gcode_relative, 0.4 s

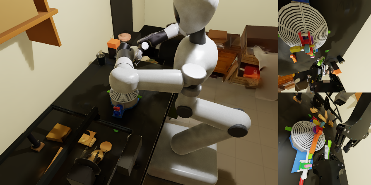R 471 -108 151, 38 81 -44, 77 -1 64, 20. L 475 -99 221, 30 -50 -81, 95 8 30, 29. Camera 44 879 976, 21 -69 -69, -96 -29 0

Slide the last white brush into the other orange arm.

T1 G91 G1 X19.5 Y3.6 Z-7.6 A5.8 B2.8 C-7.7 S0.0
T2 G91 G1 X-1.0 Y7.7 Z1.0 A-2.6 B1.6 C3.1 S29.7
